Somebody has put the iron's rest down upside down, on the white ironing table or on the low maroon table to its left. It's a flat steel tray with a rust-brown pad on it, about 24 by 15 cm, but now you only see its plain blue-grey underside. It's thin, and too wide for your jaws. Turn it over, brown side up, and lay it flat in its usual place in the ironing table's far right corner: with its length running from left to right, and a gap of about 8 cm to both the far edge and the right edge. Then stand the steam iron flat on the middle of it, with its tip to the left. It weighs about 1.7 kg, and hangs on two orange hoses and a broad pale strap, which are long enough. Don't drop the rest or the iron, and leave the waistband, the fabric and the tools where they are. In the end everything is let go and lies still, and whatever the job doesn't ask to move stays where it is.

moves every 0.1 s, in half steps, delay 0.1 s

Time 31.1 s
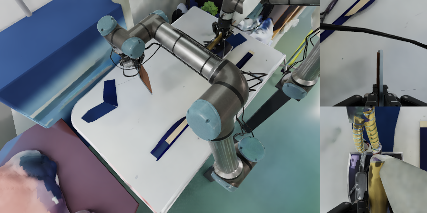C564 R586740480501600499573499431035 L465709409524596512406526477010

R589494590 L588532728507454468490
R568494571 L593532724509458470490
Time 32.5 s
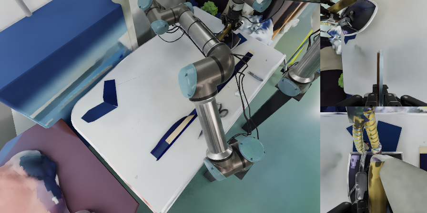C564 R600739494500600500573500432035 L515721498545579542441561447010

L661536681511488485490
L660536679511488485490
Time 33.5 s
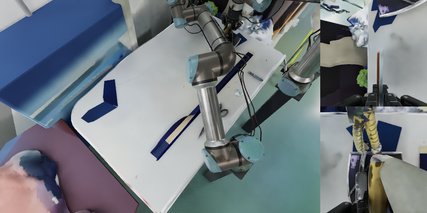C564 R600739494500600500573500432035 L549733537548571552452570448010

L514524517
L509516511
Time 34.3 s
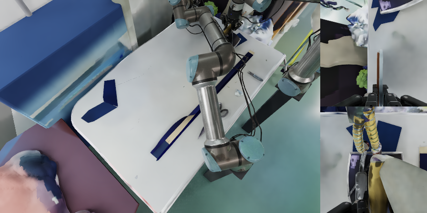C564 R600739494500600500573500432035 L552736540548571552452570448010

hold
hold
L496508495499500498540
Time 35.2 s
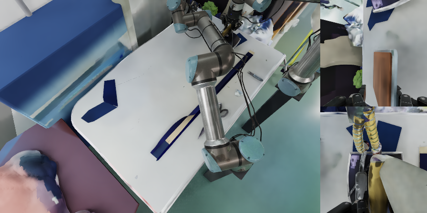C564 R600739494500600500573500432035 L550744538548571552452571448050

L466610465
L472614469
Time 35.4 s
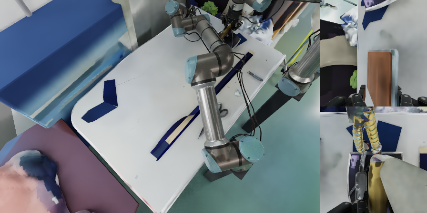C564 R600739494500600500573500432035 L548749536548571552452571448050

L474616472
L481606477
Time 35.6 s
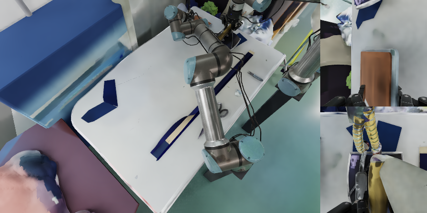C564 R600739494500600500573500432035 L546756534548571552452570448051

L485594481
L482574481
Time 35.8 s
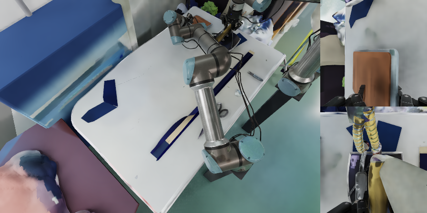C564 R600739494500600500573500432035 L544764532548571552452570448051

L479558478
L474538472
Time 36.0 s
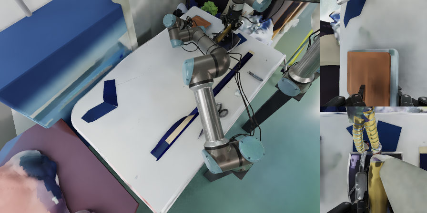C564 R600739494500600500573500432035 L544767531548571552452570448051

L468524467
L461500459
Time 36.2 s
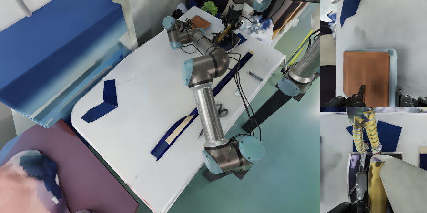C564 R600739494500600500573500432035 L543770530548571552452570448051

L458478455
L445440442
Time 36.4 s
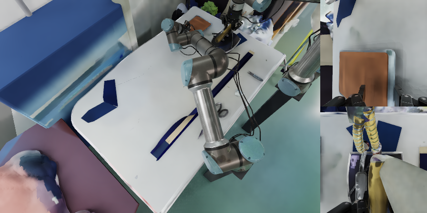C564 R600739494500600500573500432035 L540772528548571551452570447051

L436414431
L418394407
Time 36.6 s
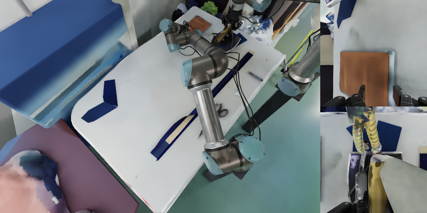C564 R600739494500600500573500432035 L537768524548571552452570448051

L406380388498500501500
L396372373497500503500
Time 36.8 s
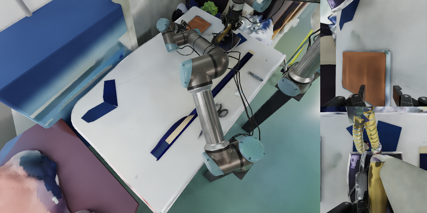C564 R600739494500600500573500432035 L533763520548571552452570448051

L388368364
L387366360495500504500
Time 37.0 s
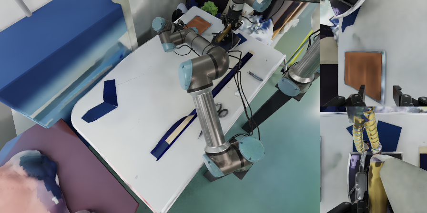C564 R600739494500600500573500432035 L527755512548572551452570447051

L385364356495500504500
L393372366
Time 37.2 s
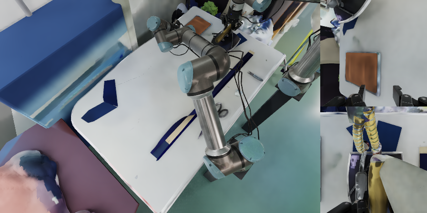C564 R600739494500600500573500432035 L520748504547572551451569447051

L399380373495500504500
L419404398
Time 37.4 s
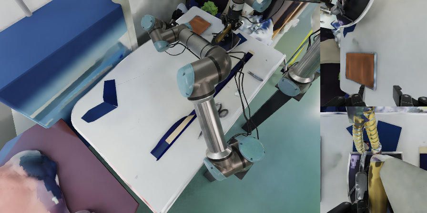C564 R600739494500600500573500432035 L513740496546573550450568446051

L438426421
L460450448
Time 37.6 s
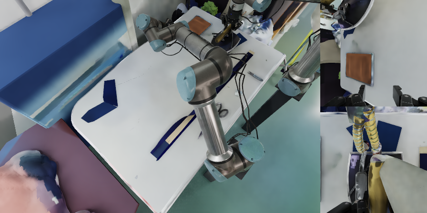C564 R600739494500600500573500432035 L508734490546574549450567446051

L476470468
L488482482
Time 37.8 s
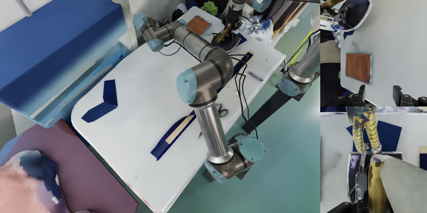C564 R600739494500600500573500432035 L505730486546574549450567445051

L494490489
L498494494
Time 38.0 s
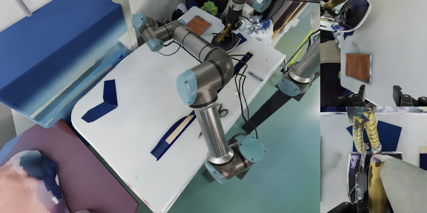C564 R600739494500600500573500432035 L504729485546574549450567445051

L499496496
L499496498
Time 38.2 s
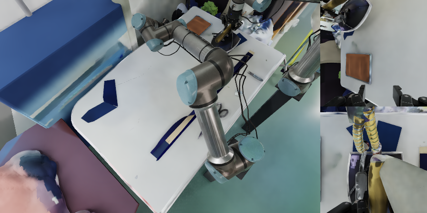C564 R600739494500600500573500432035 L504729484546574549450567445051

hold
hold
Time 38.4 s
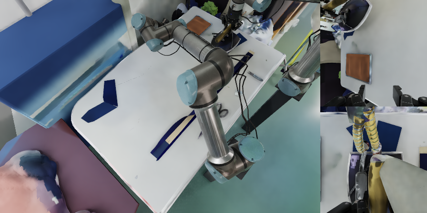C564 R600739494500600500573500432035 L504729484546574549450567445051

hold
hold
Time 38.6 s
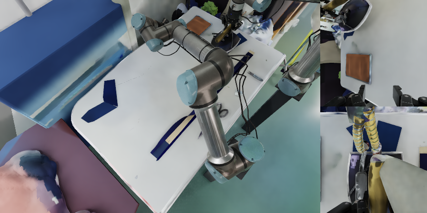C564 R600739494500600500573500432035 L504729484546574549450567445051

R493502511
R484502521
R462504552
R443504578
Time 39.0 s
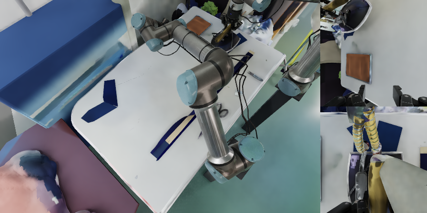C564 R599739495500600500573500432035 L504728484546574549450567445051

R423506602
R410506618
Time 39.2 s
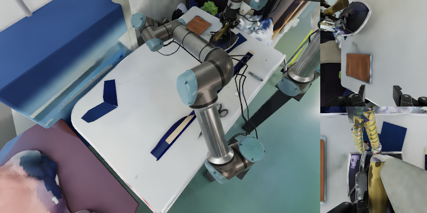C564 R596740499500600500573500432035 L504728484546574549450567445051

R402508630
R397508633
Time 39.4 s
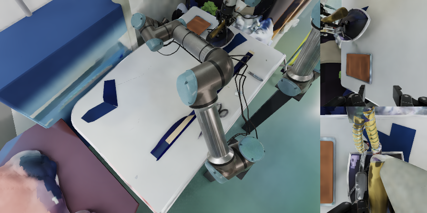C564 R589740508500600500573500432035 L504728484546574549450567445051

R395508637
R395510637
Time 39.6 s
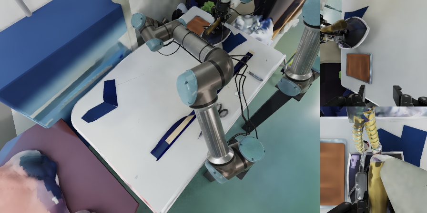C564 R585740514500600500573500432035 L504728484546574549450567445051

R395510637
R395510637
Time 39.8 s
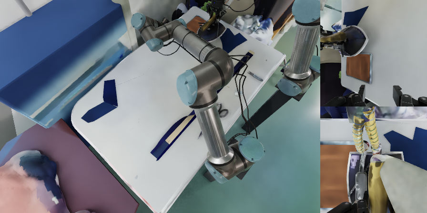C564 R578741522500600500573500432035 L504728484546574549450567445051

R397512633
R399512632500498500490
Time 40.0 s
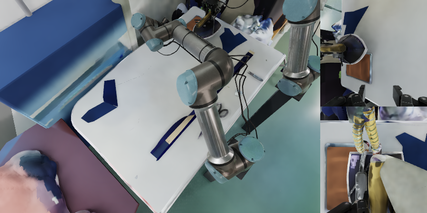C564 R572741531500600500573500432035 L504728484546574549450567445051

R417524607
R435536584
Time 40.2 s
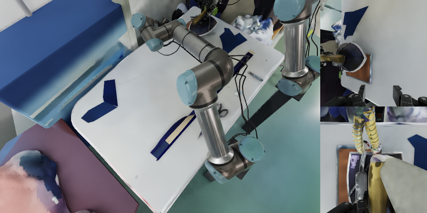C564 R566742539500600500573500432035 L504728484546574549450567445051

R456550554
R474558532
